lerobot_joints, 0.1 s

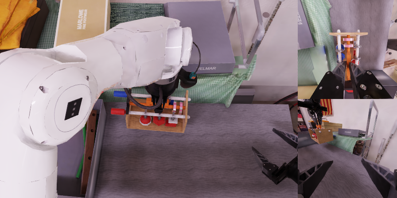R joints -86 12 22 -107 70 -47 14, 321 -323 -3, 75 58 -31, 61 -79 0, 88. L joints -45 -99 58 -84 -93 31 -48, 411 -16 83, 0 2 -100, -100 7 0, 10. Camera 24 3 876, 44 0 -90, 1 -100 0
{"right_j1.pos": -85.5, "right_j2.pos": 12.4, "right_j3.pos": 21.7, "right_j4.pos": -107.3, "right_j5.pos": 69.9, "right_j6.pos": -47.4, "right_j7.pos": 13.9, "right_grip.pos": 100, "left_j1.pos": -45.5, "left_j2.pos": -98.7, "left_j3.pos": 58.0, "left_j4.pos": -84.4, "left_j5.pos": -92.6, "left_j6.pos": 30.8, "left_j7.pos": -48.3, "left_grip.pos": 11}

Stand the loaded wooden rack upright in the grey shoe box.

{"right_j1.pos": -85.5, "right_j2.pos": 12.4, "right_j3.pos": 21.7, "right_j4.pos": -107.3, "right_j5.pos": 69.9, "right_j6.pos": -47.4, "right_j7.pos": 13.9, "right_grip.pos": 100, "left_j1.pos": -51.8, "left_j2.pos": -96.7, "left_j3.pos": 56.8, "left_j4.pos": -86.4, "left_j5.pos": -85.8, "left_j6.pos": 23.5, "left_j7.pos": -55.4, "left_grip.pos": 0}
